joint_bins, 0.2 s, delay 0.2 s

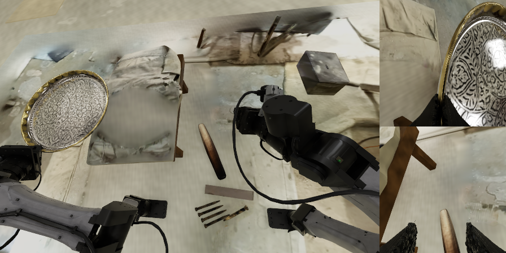R joints 44 73 82 -42 15 38, 301 -80 338, 76 37 -54, 15 -90 -40, 45. L joints 76 67 89 -66 35 -27, 161 556 365, 69 43 -58, 70 -22 68, 5. Camera 47 15 765, 43 14 -89, 6 -99 -13

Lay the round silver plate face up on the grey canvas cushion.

128 128 128 128 128 128 122 97 108 113 134 116 112 0
